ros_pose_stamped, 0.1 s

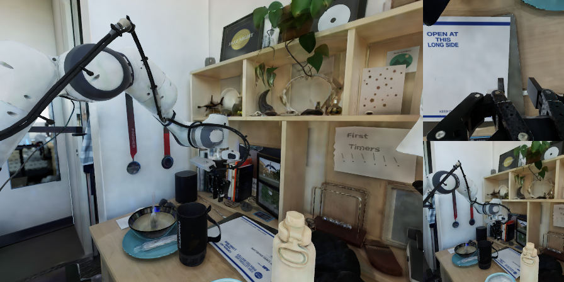R 681 81 149, 0 0 -100, 13 99 0, 35. Camera 164 -482 484, 65 75 -12, 76 -65 -1
pose: {position: {x: 0.6814, y: 0.0811, z: 0.1490}, orientation: {x: -0.067, y: -0.998, z: -0.001, w: 0.001}}
gripper: {position: 0.0348}

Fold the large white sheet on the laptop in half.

pose: {position: {x: 0.6949, y: 0.0789, z: 0.1263}, orientation: {x: -0.067, y: -0.998, z: -0.002, w: 0.002}}
gripper: {position: 0.0349}
